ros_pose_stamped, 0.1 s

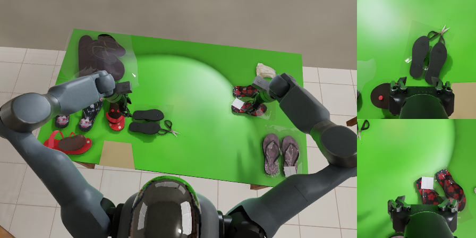R 553 -343 130, 14 16 -98, 90 -44 5, 88. L 493 236 116, 4 -20 -98, -98 -21 0, 70. Camera 45 -17 1257, 34 1 -94, 7 -100 1
right_pose: {position: {x: 0.5533, y: -0.3430, z: 0.1298}, orientation: {x: -0.843, y: -0.528, z: -0.102, w: 0.033}}
right_gripper: {position: 0.0881}
left_pose: {position: {x: 0.4932, y: 0.2361, z: 0.1156}, orientation: {x: 0.772, y: -0.627, z: 0.082, w: 0.065}}
left_gripper: {position: 0.0700}

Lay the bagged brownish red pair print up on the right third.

right_pose: {position: {x: 0.5067, y: -0.3453, z: 0.1467}, orientation: {x: -0.882, y: -0.442, z: -0.153, w: 0.059}}
right_gripper: {position: 0.0882}
left_pose: {position: {x: 0.5051, y: 0.2048, z: 0.0978}, orientation: {x: 0.727, y: -0.681, z: 0.053, w: 0.062}}
left_gripper: {position: 0.0689}
